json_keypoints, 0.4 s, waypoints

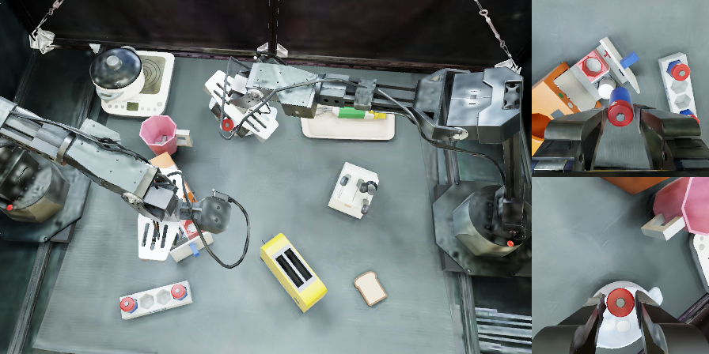R 151 75 121, 20 29 -94, 52 78 35, 26. L -88 156 137, 0 0 -100, -100 1 0, 26. Camera -305 -25 877, 41 1 -91, 7 -100 2
{"right": {"points": [126.7, 40.3, 233.4, 139.0, 57.2, 113.1, 162.6, 92.7, 129.2]}, "left": {"points": [-87.8, 155.5, 256.9, -110.3, 155.9, 136.8, -64.7, 155.6, 136.9]}}

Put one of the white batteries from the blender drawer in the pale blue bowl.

{"right": {"points": [167.3, 33.6, 229.6, 207.2, 61.0, 119.3, 214.6, 77.5, 127.9]}, "left": {"points": [-50.2, 138.8, 246.4, -59.4, 137.0, 126.4, -39.4, 138.2, 126.5]}}
